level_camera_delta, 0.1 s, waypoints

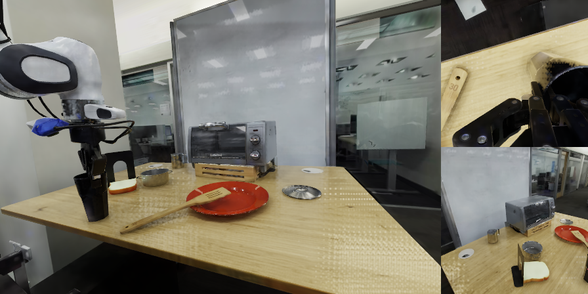R -351 136 476, -8 99 6, -78 -10 62, 9. Camera 250, -1 13 99, 100 7 0

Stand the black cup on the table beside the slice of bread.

R501500502501498500491
